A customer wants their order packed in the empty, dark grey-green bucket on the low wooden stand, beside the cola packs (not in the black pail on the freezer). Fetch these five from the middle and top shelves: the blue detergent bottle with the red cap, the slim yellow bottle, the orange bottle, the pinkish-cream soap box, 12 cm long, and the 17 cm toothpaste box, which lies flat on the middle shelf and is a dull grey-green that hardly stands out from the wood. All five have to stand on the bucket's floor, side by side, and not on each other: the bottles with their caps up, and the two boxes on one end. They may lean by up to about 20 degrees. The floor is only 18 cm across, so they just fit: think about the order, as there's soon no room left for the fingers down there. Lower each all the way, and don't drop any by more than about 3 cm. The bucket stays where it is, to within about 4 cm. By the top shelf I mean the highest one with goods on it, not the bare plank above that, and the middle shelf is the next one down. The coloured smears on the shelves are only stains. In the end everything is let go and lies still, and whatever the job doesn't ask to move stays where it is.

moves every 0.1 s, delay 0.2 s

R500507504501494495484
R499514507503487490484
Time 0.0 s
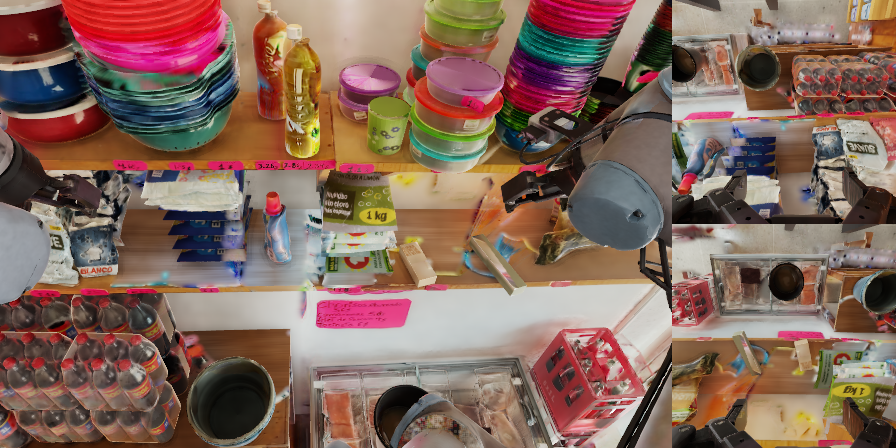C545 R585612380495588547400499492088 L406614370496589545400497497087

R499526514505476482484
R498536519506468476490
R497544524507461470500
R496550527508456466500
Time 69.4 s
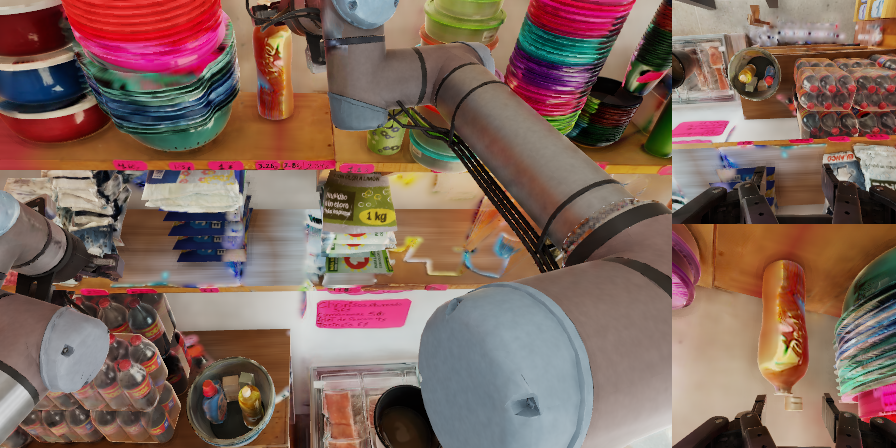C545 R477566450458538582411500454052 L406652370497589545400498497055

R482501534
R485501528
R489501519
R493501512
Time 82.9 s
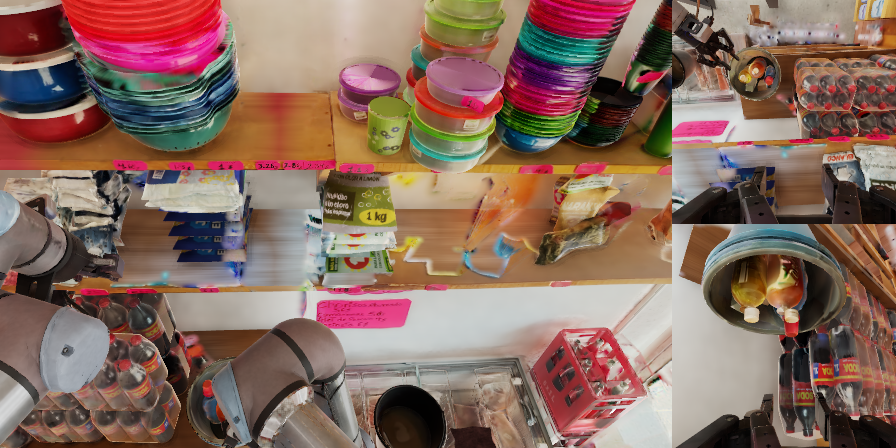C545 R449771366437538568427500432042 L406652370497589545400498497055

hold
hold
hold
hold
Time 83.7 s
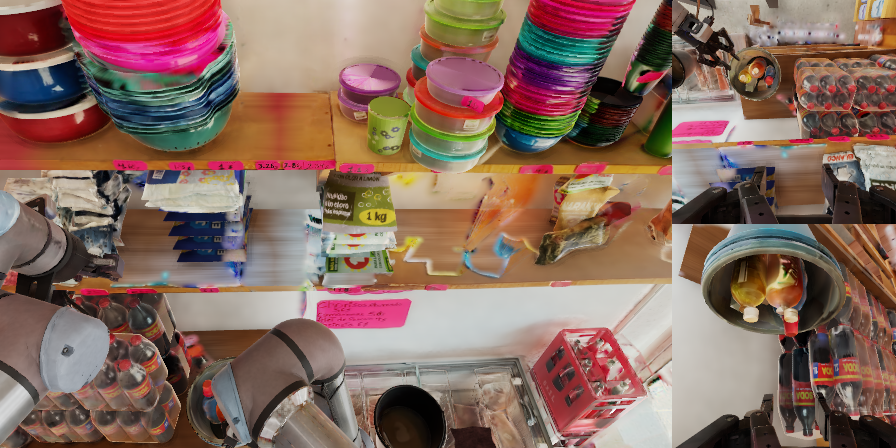C545 R449771366437537568427500432042 L406652370497589545400498497055

hold
hold
hold
hold
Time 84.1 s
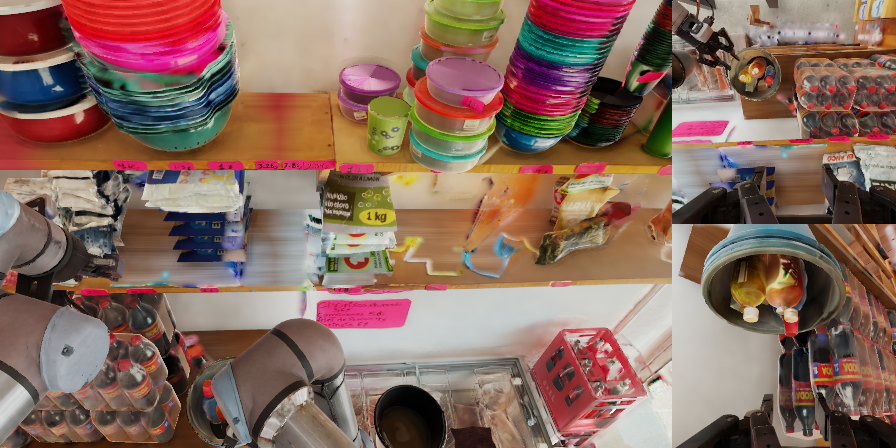C545 R449771366437538568427500432042 L406652370497589545400498497055

done
